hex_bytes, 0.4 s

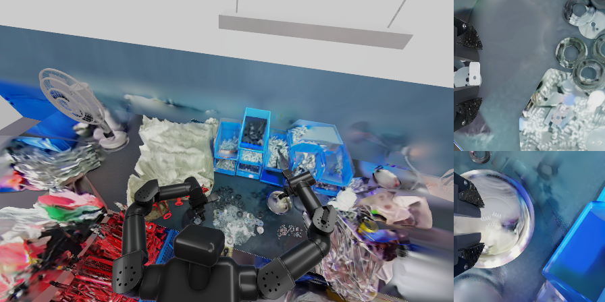R 431 1097 550, -7 98 19, 94 0 34, 20. L -140 1186 444, 0 100 0, 48 0 -88, 32. Camera 1234, 2 75 66, 100 -3 0

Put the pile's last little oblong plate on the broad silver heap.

800800800800800800BEE9829667E48358AD826ACE
